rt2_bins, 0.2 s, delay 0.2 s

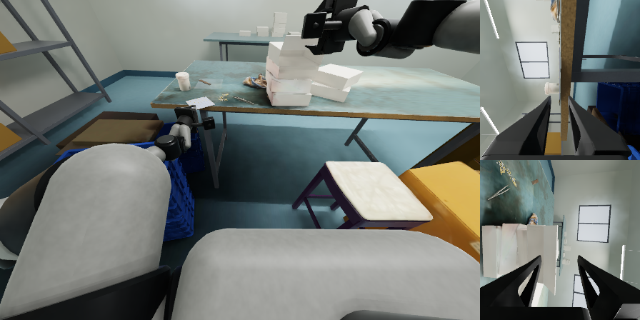R 622 -146 259, 90 40 -18, 17 6 98, 62. L 635 251 2, 99 -11 0, 0 0 -100, 28. Base. Camera 64 62 304, 69 -1 -73, 0 -100 2

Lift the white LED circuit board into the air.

0 122 130 124 129 126 143 118 133 127 131 128 126 128 189 128 128 128
